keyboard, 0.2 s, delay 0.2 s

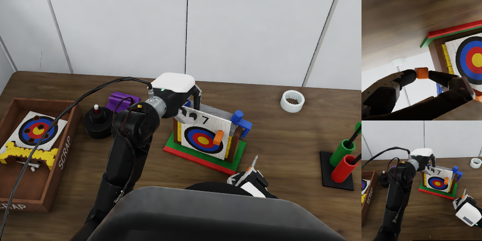R 170 746 397, 12 38 92, -93 -28 24, 16, tips -5 125 180, -4 159 176, -14 122 115, -33 124 111, -52 128 109. L 36 638 510, 49 87 2, 35 -22 91, 4, tips 9 134 173, 7 155 172, 17 123 114, 36 124 110, 55 128 108. Camera 815, 0 79 61, 100 0 0

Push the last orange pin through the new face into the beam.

R> a28 r8 s3 i1 q1 j3 x16 L> x4
